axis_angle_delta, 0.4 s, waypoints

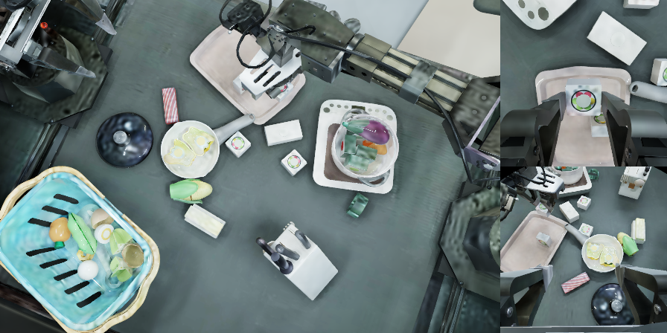R -6 -268 256, -1 72 -70, 100 1 0, 65. L -123 -21 77, -1 0 -100, 91 -42 -1, 36. Camera 153 38 757, -16 -8 -98, -37 93 -1

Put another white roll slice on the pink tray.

right position: 0.0 0.0 0.0; rotation: 0.46 -0.48 -0.75 0.6
left position: -3.8 -1.3 -3.7; rotation: -0.52 0.14 0.85 1.6; gripper: 0.0
